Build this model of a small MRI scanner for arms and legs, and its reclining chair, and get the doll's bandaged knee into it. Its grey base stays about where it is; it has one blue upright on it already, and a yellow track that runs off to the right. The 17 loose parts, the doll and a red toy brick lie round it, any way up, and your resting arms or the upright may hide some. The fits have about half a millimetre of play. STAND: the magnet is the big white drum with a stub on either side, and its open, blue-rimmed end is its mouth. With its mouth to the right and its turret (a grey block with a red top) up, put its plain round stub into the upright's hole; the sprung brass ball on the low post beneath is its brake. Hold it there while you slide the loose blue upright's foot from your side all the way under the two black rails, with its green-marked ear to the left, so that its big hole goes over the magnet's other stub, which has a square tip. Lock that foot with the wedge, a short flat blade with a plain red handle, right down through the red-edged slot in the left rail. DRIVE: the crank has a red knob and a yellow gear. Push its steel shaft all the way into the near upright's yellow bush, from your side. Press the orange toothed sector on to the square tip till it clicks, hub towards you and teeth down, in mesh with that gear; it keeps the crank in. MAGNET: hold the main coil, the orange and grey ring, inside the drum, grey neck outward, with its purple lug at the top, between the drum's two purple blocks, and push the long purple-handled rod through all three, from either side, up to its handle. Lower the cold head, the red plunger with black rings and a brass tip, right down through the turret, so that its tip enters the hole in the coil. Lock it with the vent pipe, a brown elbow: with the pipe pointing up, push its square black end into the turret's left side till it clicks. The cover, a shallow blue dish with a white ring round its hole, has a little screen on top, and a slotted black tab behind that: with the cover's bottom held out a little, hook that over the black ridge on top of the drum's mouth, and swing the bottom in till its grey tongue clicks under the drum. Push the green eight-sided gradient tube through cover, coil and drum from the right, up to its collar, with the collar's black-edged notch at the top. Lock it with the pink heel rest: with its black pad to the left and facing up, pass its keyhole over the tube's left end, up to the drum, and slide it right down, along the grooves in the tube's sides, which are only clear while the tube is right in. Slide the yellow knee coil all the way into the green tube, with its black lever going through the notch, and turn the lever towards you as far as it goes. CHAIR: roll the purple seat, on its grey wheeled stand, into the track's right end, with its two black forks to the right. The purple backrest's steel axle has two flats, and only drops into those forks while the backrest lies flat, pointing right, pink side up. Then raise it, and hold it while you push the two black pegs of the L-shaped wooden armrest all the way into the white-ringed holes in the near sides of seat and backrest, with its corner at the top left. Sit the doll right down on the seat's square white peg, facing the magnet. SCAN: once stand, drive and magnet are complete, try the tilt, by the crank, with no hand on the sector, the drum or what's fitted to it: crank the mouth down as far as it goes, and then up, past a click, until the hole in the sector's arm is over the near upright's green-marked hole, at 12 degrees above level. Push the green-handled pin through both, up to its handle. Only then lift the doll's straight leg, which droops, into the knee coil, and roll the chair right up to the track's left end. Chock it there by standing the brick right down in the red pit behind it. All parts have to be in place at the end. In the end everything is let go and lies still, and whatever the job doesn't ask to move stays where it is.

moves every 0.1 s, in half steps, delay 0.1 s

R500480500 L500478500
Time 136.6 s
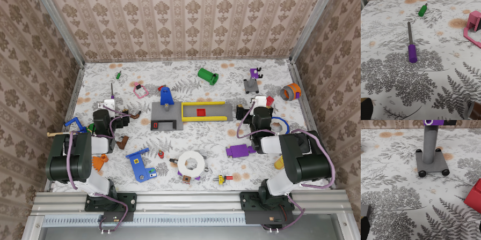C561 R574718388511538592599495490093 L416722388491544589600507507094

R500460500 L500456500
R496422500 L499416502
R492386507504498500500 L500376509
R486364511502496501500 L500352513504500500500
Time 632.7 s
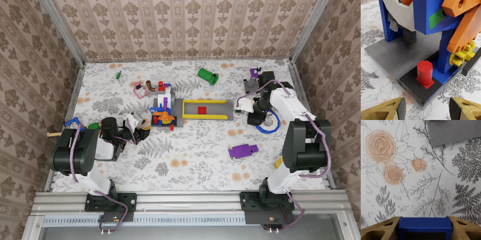C561 R567717372484597516524488596036 L456724371570535563567498426038

R392396546538510556490
R394400545537508557490
R415412539532504549490
R416412538532502549490
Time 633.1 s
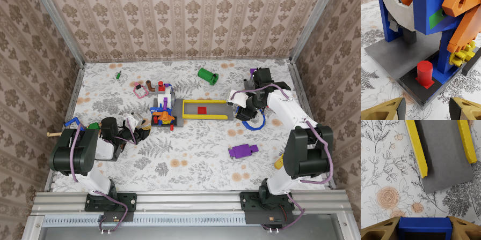C561 R553709376465590527532485593036 L456724371570535563567498426038

R410414535531500550490
R420420528530498545490
R414418528528494549490
R411412529526492552490
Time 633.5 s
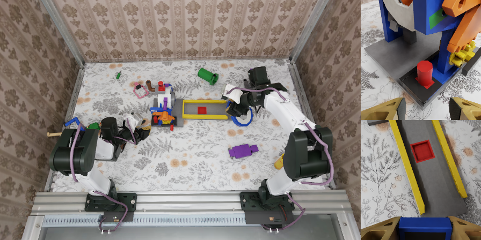C561 R543704379450580533536485592036 L456724371570535563567498426038

R419416526526492548490
R413418525523488549490
R408420525522486552490
R421428522521486545490
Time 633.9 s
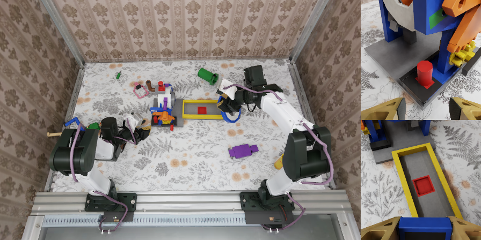C561 R531697383434566536537487592036 L456724371570535563567498426038

R418436523518482546490
R416440524515480547490
R409442523514476549490
R408438521514474549490
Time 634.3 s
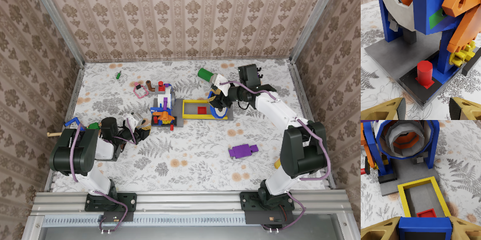C561 R520695386422554532534493594036 L456724371570535563567498426038

R414434519515474547490
R418430519518474546490
R425426518520474543490
R430424518521474541490
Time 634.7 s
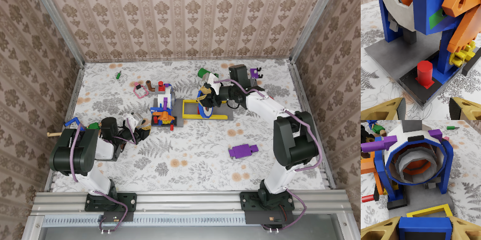C561 R511696387413543525528500596036 L456724371570535563567498426038

R436422518522474537490
R439424517521474534490
R445428514520476532490
R449432509519476529490
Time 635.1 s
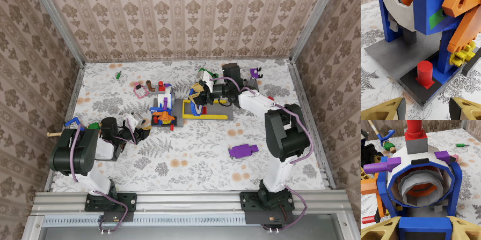C561 R502695390407532518520504598036 L456724371570535563567498426038

R453436506520476527490
R455438505520478527490
R458442504519478525490
R461444503518480522490
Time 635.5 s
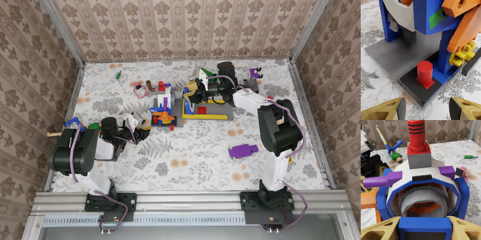C561 R497695391404525511513506599036 L456724371570535563567498426038

R462442502519482520490
R465440499521486517490
R468442498519488516490
R473442501520490514490
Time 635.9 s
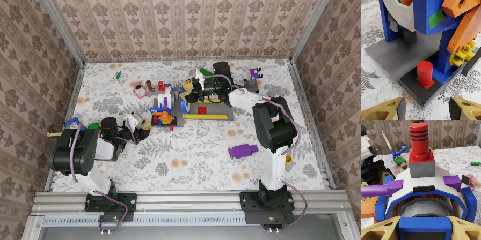C561 R492695392403521507508506599036 L456724371570535563567498426038

R474446503518492513490
R474448503519494511490
R474450503519494511490
R479450503519494511490
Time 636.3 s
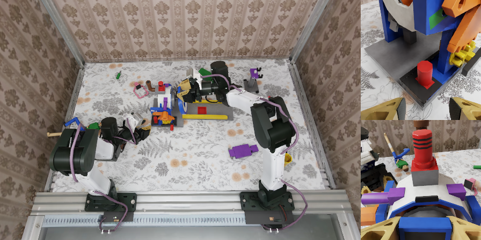C561 R490694391402520505507506600036 L456724371570535563567498426038

R486452507519496511490
R489452508519496511490
R489452508519496511490
R489452508517496510490
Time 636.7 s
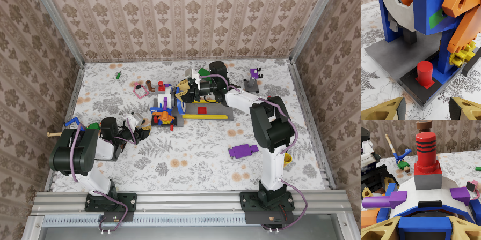C561 R489694391402520505506506600036 L456724371570535563567498426038

R491456505515496510490
R494468499512496508490
R497482496507496503490
R498490495
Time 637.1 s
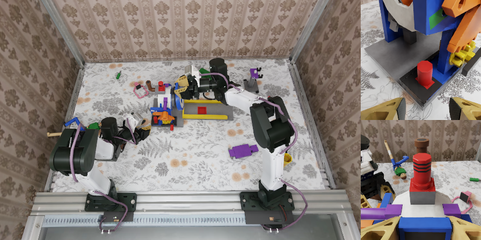C561 R488689393401516506506499600036 L456724371570535563567498426038

R500494496
R500496496
R501496498
hold
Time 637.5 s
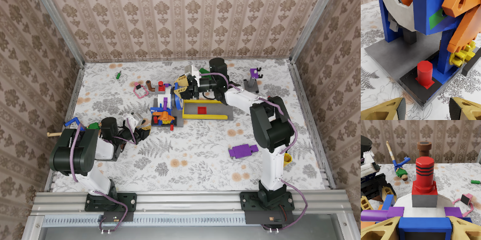C561 R487688392401515504504499600036 L456724371570535563567498426038

hold
hold
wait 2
R496498500
R489496499
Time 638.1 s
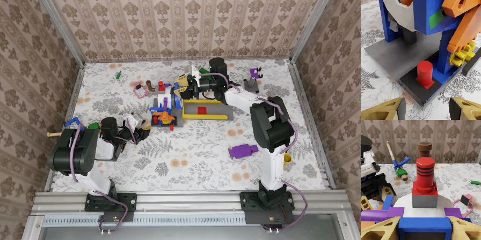C561 R487688392401515504504498600036 L456724371570535563567498426038

R487496500
R483500503
R482504505
R483508508496504500490
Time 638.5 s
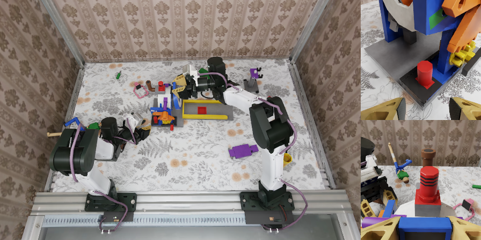C561 R485686391401514503502496600036 L456724371570535563567498426038

R489516510494504499490
R494520513492506498490
R498520514494506499490
R499520515494506499490
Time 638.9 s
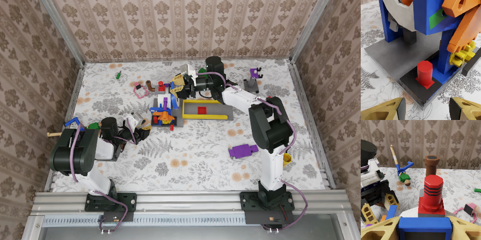C561 R484685391401514502501496600036 L456724371570535563567498426038

R499520515495506497490
R499520515495506497490
R498518514496506498490
R499514511496506498490
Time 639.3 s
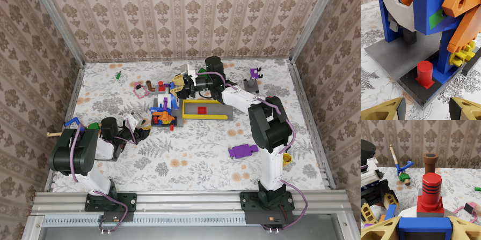C561 R483686391401514502502498600036 L456724371570535563567498426038

R500506509
R500500504
hold
hold
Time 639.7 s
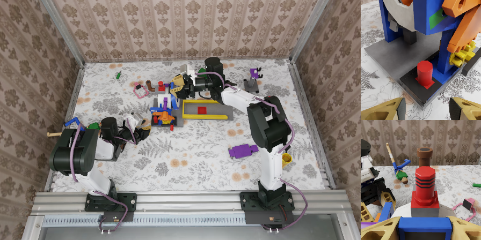C561 R483687393401515504504499600036 L456724371570535563567498426038

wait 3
R501504498
R501506498
R504508502
R505510503
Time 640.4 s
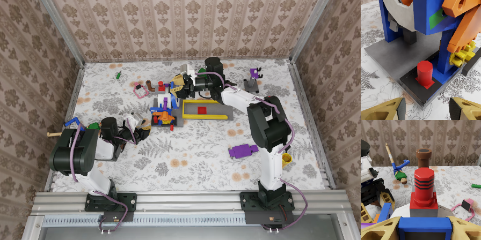C561 R483687393401515504504498600036 L456724371570535563567498426038

R505512503
R504510502
R503508499
R503506499
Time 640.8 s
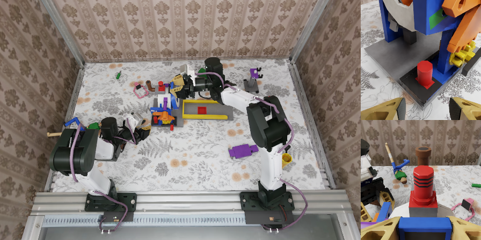C561 R483688393401515504504499600036 L456724371570535563567498426038

R503506499
R503506499
R503506499
R504504497
R504504497
R504504497
R503504499
R504504497
R504504497
R502504496
R501502498
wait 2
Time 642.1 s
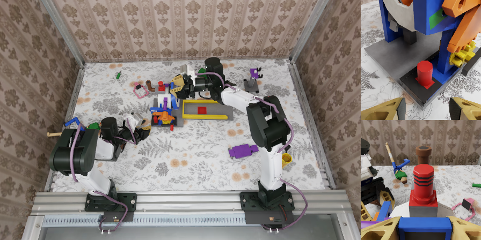C561 R483688393401515504504499600036 L456724371570535563567498426038

R497506496
R496508494
R496508494
R495508496
R495504497
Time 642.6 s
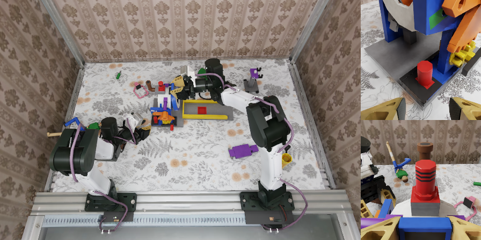C561 R484689392401515504504499600036 L456724371570535563567498426038

R495506497
R495510497
R495510497
R495510497
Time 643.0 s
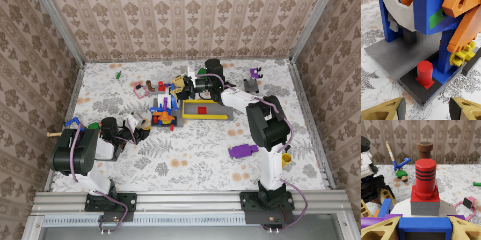C561 R483690392401515504504498600036 L456724371570535563567498426038

R495510497
R495508496
R495506496
R495506496
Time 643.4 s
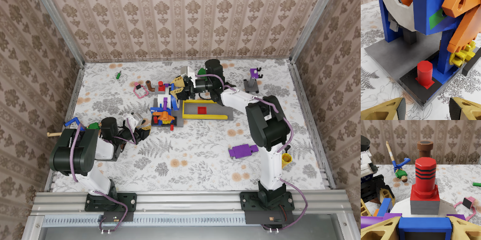C561 R483690392401514504504498600036 L456724371570535563567498426038

R495506496
R496506498
R498506499
R498506499
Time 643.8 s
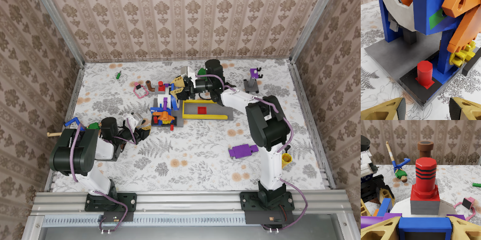C561 R483690392401514504504497600036 L456724371570535563567498426038

R498506499
R498506499
R498506499
R498506499
R500506500
R500506500
R500506500
R502506501496502500490
R505506504
R505506504496502503490
R503506504
R505504504497502505490
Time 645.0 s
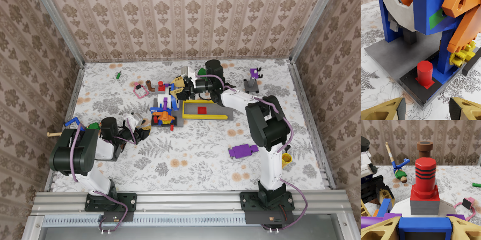C561 R484690392401513504504498600036 L456724371570535563567498426038

R505504504
R505504504
R505504504498500504490
R504504506
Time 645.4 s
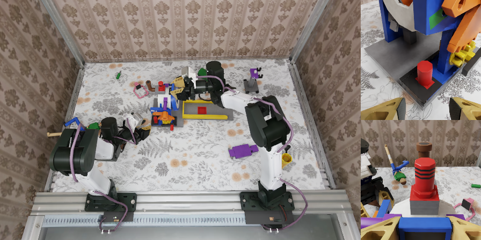C561 R484690393401512506505499600036 L456724371570535563567498426038

R503504504499498506490
R501504503
R502504501
R502504501500500504490
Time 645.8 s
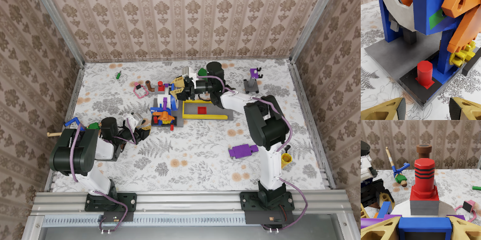C561 R483690393401509505505499600036 L456724371570535563567498426038

R502504501
R502504501500500504490
R502504501
R500504500500500504490
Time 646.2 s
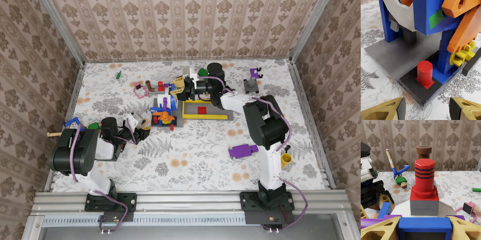C561 R484690393400507504504499600036 L456724371570535563567498426038

hold
R500504500500500504490
hold
R501502503498500504490
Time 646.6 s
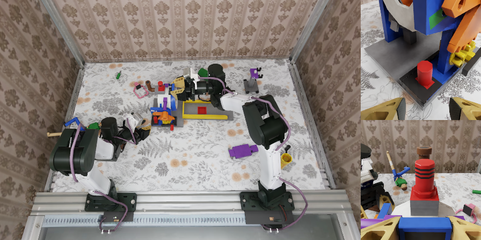C561 R484690393400505504504499600036 L456724371570535563567498426038

hold
R496502498498500504490
R494502495
R495502497500500504490
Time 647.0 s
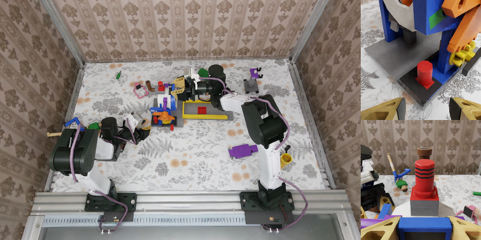C561 R484690393400503504504499600036 L456724371570535563567498426038

R495502497
R495502497498500504490
R495502497498500504490
R495502497
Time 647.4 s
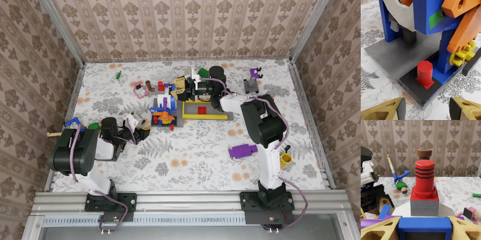C561 R484690393400501504504499600036 L456724371570535563567498426038

R492502498498500504490
R492502498497500505490
R492502498
R490502498499500506490
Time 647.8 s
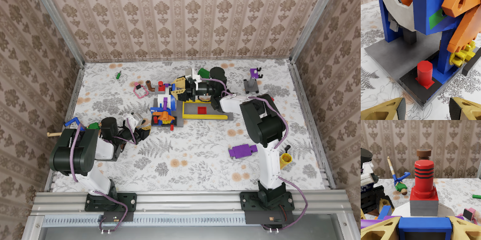C561 R484690393400499504504499600036 L456724371570535563567498426038

R490500498
R488500497
R488500497500500504490
R488500497
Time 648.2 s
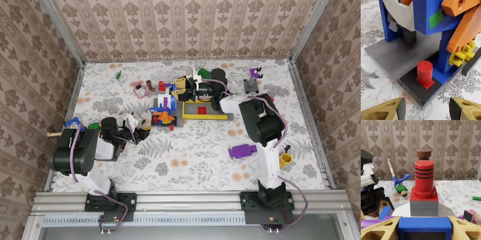C561 R484690393400497504504499600036 L456724371570535563567498426038

R486500498499500506490
R486500498
R484500497
R484500497
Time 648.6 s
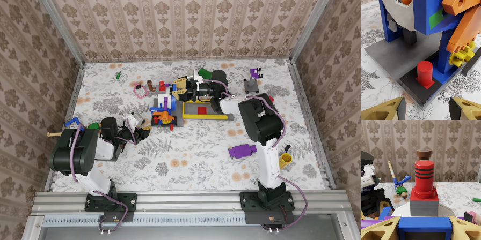C561 R485690393400495504504499600036 L456724371570535563567498426038

R484500497
R484498497
R484500497
R484498497
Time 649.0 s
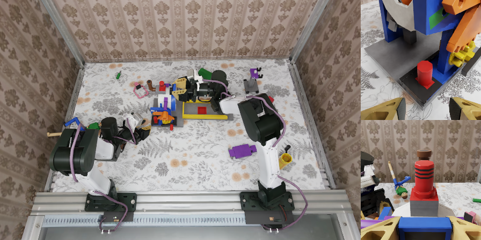C561 R485690393400495504504499600036 L456724371570535563567498426038

R484498497
R484500497
R484498497
R483500499
R483500499
R484500497
R484500497
R484498497
R487500500498500504490
R490502502
R490502502500502504490
R488502501500502504490
R485502499
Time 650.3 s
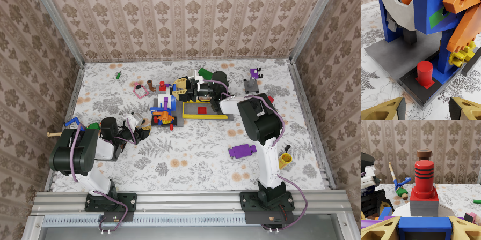C561 R485691393400493503503499600036 L456724371570535563567498426038

R482500496500500504490
R481500498499500506490
R481500498
R479500497
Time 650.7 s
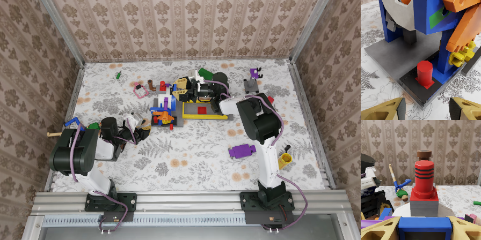C561 R485691393400491503503499600036 L456724371570535563567498426038

R479500497500502504490
R477500498499502506490
R477500498499502506490
R477500498
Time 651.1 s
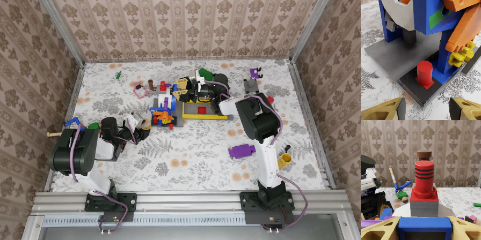C561 R486691393401489503503499600036 L456724371570535563567498426038

R477498498
R475498497
R475498497
R475498497
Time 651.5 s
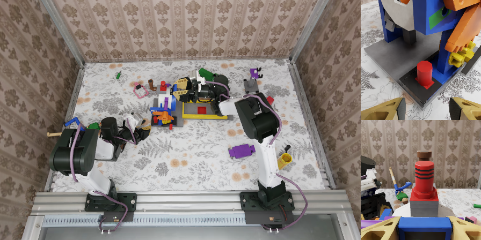C561 R486691393401488503503499600036 L456724371570535563567498426038

R475498497
R475498497
R477498498
R475498497
R475498497
R475498497
R475498497
R477498498
R480500500
R486500502
R488500503498502504490
R489502504
R487500500499502506490
R483500499
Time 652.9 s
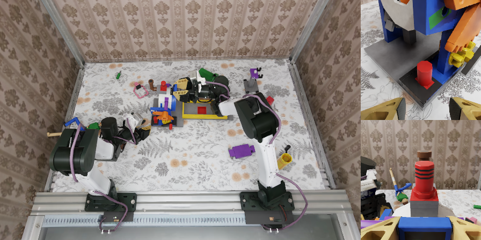C561 R486691393401487503503499600036 L456724371570535563567498426038

R480500500499500506490
R480500500
R479498499499500506490
R477496498
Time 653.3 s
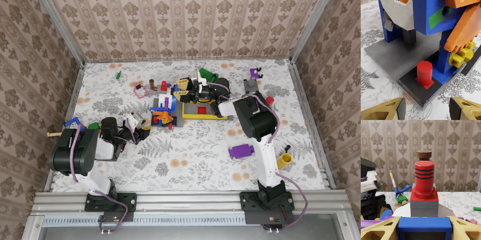C561 R486691393401484503503499600036 L456724371570535563567498426038

R476496500499500506490
R474496499
R474496499499500506490
R471496500499500506490
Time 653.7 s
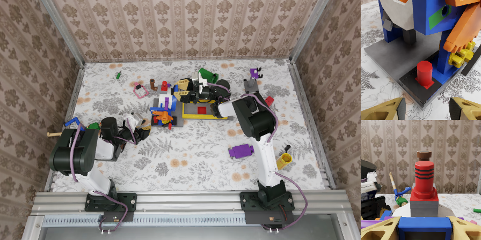C561 R487691393402482503504499600036 L456724371570535563567498426038

R471494500
R471494500
R470494499
R470494499
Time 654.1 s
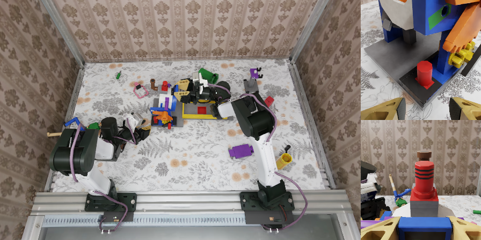C561 R487692393402480504504499600036 L456724371570535563567498426038

R470494499
R470494499
R470494499
R470494499
R470494499
R470494499
R470494499
R470494499
R470494499
R475494501
R480496504498502504490
R483498503
R485498504
R485498504500500504490
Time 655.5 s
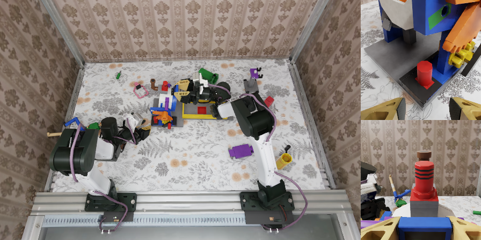C561 R487692393402479504504499600036 L456724371570535563567498426038

R485498504499500506490
R482498500499500506490
R479496499499500506490
R476496500499500506490
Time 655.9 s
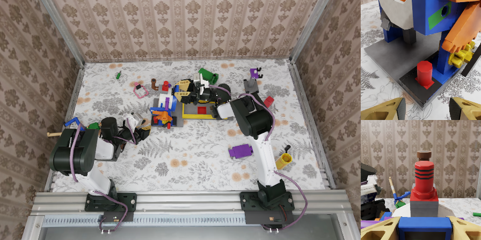C561 R488692393403477504505499600036 L456724371570535563567498426038

R476496500499500506490
R473498501498500508490
R473498501498500504490
R473498501
R473498501
R473498501
R473498501
R473498501
R473498501
R473498501
R473498501
R473498501
R473498501
R473498501
R473498501
R473498501
R469498501499500506490
R462498500498500508490
R460496501499500511490
R458498500499500511490
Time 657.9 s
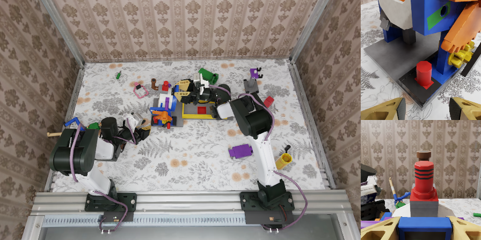C561 R487692393403476504504500600036 L456724371570535563567498426038

R458496500499502506490
R461496499499502506490
R461496497499502506490
R461496497499502506490
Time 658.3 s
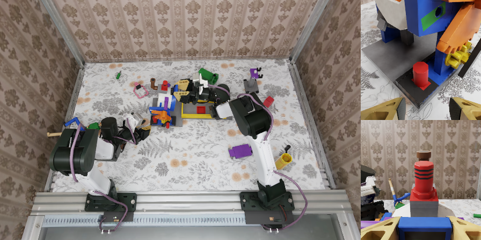C561 R487692393403476504504500600036 L456724371570535563567498426038

R463496498499502506490
R461496497499502506490
R461496497499502506490
R463496498499502506490
R463496498497502505490
R463496498499502506490
R463496498499502506490
R461496497499502506490
R461496497499502506490
R463496498499502506490
R461496497498502504490
R461496497
R461496497497502501490
R461494497500502500490
R461494497499502497490
R460494496
R460494496500502496490
R460492496499502493490
R460492496499502493490
R460494496498502490490
R460494496498502490490
R460494496498502490490
